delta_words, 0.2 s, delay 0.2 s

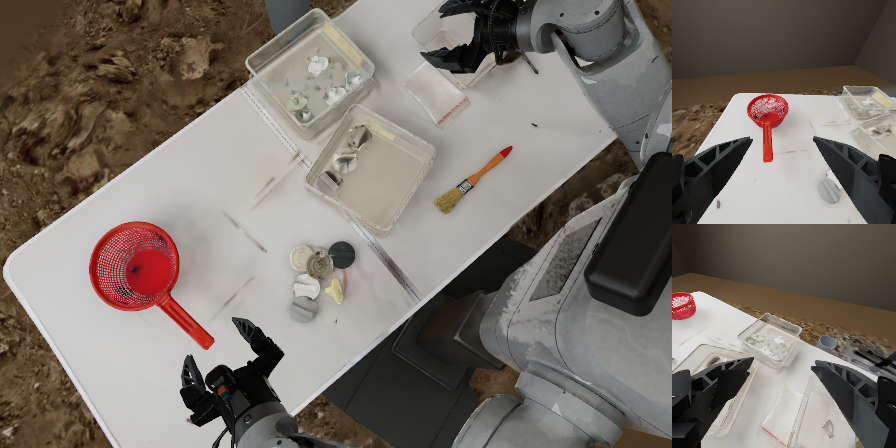R 171 821 524, -74 59 32, 36 -5 93, 79. L -182 828 14, -51 56 65, 77 -3 64, 79. Camera 1060, 0 97 23, 100 0 0

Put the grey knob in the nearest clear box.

L right 11 down 12 away 5 tipnear 2 cw 6 tipleft 3 close 5
